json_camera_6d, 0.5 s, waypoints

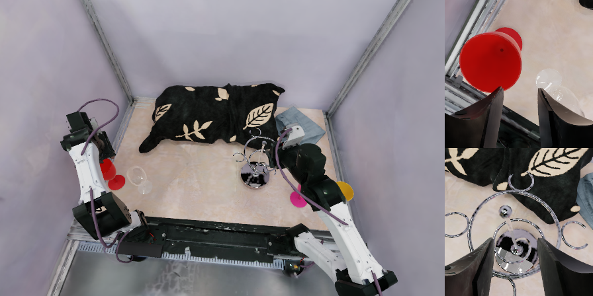R 182 5 800, -35 -58 74, 93 -29 21, 45. L -459 38 896, -25 11 96, 88 -40 27, 34. Camera 1000, 1 -54 -84
{"right": {"position": [0.182, 0.005, 0.800], "rotation": [-0.094, -0.761, -0.642, 0.932, -0.294, 0.211], "gripper": 0.045}, "left": {"position": [-0.459, 0.038, 0.896], "rotation": [-0.414, -0.910, -0.004, 0.876, -0.400, 0.270], "gripper": 0.034}}

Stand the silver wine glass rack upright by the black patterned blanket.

{"right": {"position": [0.182, 0.014, 0.810], "rotation": [-0.132, -0.783, -0.608, 0.929, -0.312, 0.201], "gripper": 0.045}, "left": {"position": [-0.460, 0.038, 0.896], "rotation": [-0.417, -0.909, 0.000, 0.875, -0.401, 0.273], "gripper": 0.034}}
